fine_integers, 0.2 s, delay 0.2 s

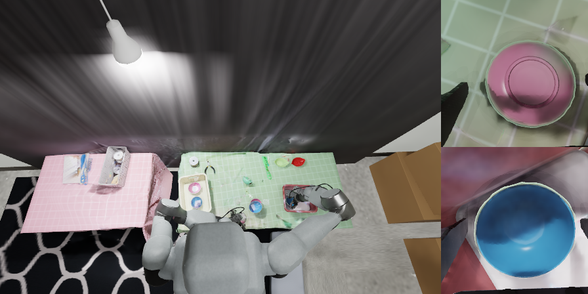R 315 -506 27, 6 10 -99, 88 -47 0, 99. L 209 -145 13, 23 -36 -90, -86 -51 -2, 99. Camera 64 -20 1560, 41 0 -91, -3 -100 -1
31485,-50563,2655,-26437,-15868,-1524,9921,20927,-14462,1294,24990,-14381,5707,9936

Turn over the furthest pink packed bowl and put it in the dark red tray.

31405,-50667,4280,-26453,-15862,-1507,10040,20664,-14438,1047,24961,-14459,5631,5968
